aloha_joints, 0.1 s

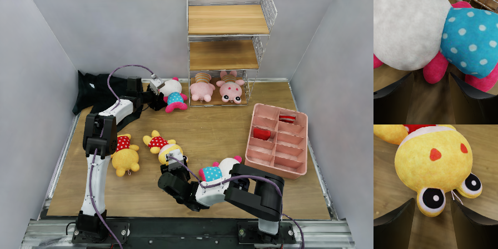R joints 71 107 43 27 46 28, 240 39 39, 86 28 -43, 31 -95 0, 49. L joints -10 147 114 -4 38 25, 613 110 25, 52 -71 -47, -80 -60 0, 50. Camera -97 -38 907, 54 2 -84, 0 -100 -2
[-0.169, 2.570, 1.996, -0.066, 0.661, 0.433, 0.61, 1.234, 1.864, 0.750, 0.469, 0.795, 0.484, 0.60]

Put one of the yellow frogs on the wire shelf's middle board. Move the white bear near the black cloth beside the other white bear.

[-0.172, 2.575, 2.003, -0.071, 0.665, 0.436, 0.48, 1.234, 1.863, 0.763, 0.476, 0.795, 0.481, 0.48]
